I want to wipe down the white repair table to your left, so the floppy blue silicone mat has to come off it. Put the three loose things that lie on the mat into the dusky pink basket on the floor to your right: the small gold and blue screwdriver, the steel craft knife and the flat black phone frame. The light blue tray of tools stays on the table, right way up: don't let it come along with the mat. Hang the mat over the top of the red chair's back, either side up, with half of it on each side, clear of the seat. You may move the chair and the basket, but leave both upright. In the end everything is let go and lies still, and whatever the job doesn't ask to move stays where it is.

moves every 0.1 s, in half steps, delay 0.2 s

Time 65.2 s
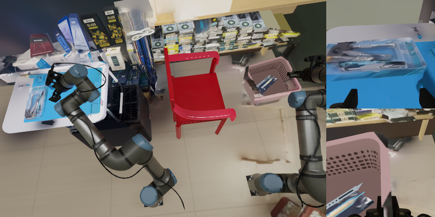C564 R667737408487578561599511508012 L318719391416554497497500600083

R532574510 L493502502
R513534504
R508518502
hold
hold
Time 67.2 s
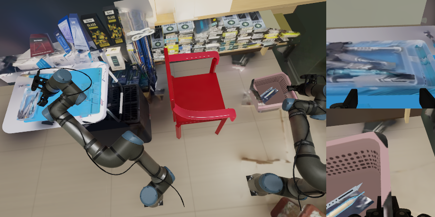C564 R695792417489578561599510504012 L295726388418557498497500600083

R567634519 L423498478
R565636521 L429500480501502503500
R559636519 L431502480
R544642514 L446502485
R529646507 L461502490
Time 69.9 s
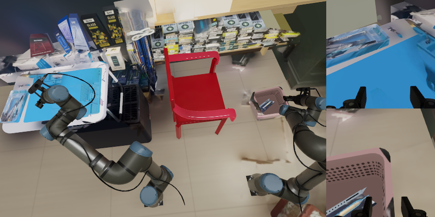C564 R716835422489579561599511504042 L313716384426558535548508588062

R505428472 L657502527487568496491
R502466488 L656508531489566496485
R502480494 L658512531488564498492
R500494500 L657518533489560496487
R500494500 L657522533488558498493
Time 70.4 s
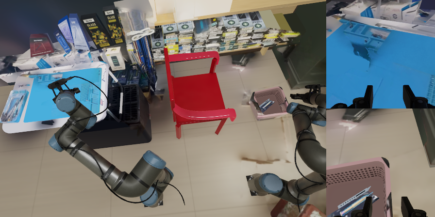C564 R717818415489579561599511504042 L349716390455564562586514549041

R500496500 L645522533490550497491
R500496500 L635522530492542498500
L594516521496522499500
L561512513498510499500
L522504505
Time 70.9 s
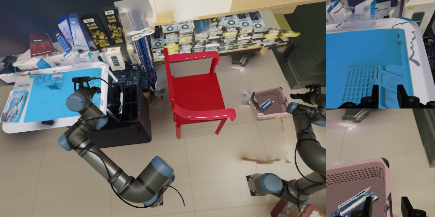C564 R717818415489579561599510504042 L382720397483570569598514510028

L510502503
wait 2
L501510509
L503520516
L506532521
L505538518
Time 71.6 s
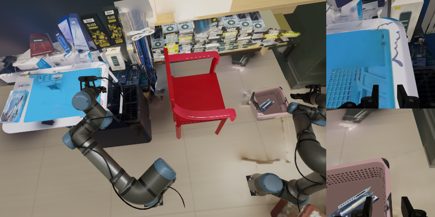C564 R717818415489578561599510504042 L387722399484570569599514508028

L503532511
L501522504
L502510501502500501495
L502508501500500500495
L501508503499500497471
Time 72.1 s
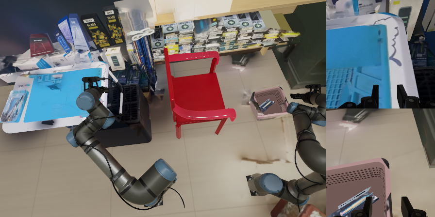C564 R717818415489578561599510504042 L388727402484570570599514508028

L499504502499500497476
L499504502499500497476
L497500501498500499490
L497502501500500500491
L497500501500500500491
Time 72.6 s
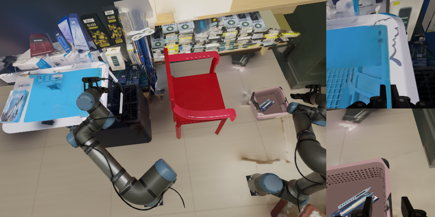C564 R717818415489578561599510504042 L388727401484570570599514508009

hold
hold
hold
L499490502
L502478501
L516444503
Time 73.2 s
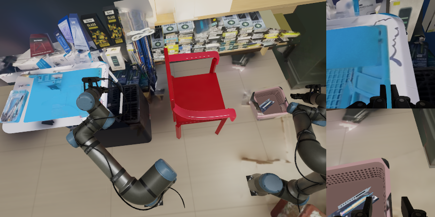C564 R717818415489578561599510504042 L388727401484570570599514508009

L530420503504502501491
L562400509512502502491
L584400512518504502491
L610398516525504502491
L615396514527504502491
